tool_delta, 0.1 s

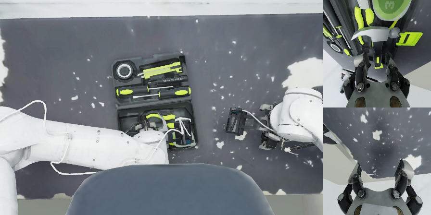R 287 926 114, 0 100 0, 21 0 98, 100. L -44 1005 102, -7 96 27, 13 28 -95, 43. Camera 1067, 0 98 19, 100 0 0

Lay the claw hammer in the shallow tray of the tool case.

R500500500500500500501 L496495467499501499508
